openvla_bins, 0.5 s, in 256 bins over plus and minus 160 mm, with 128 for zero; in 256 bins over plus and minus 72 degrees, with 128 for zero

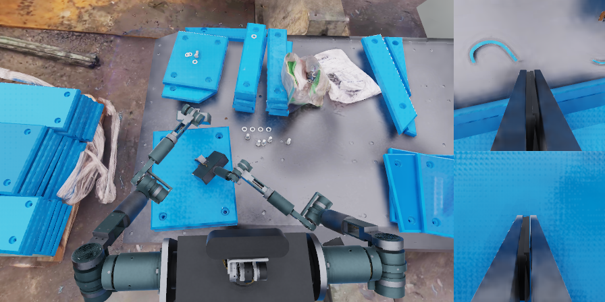R -139 48 1324, -58 -21 78, 66 -69 31, 0. L -146 -149 1431, 9 8 99, 99 8 -9, 0. Camera 1396, 1 -36 -93

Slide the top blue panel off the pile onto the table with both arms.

128 131 137 128 128 128 0 128 138 148 128 128 128 0
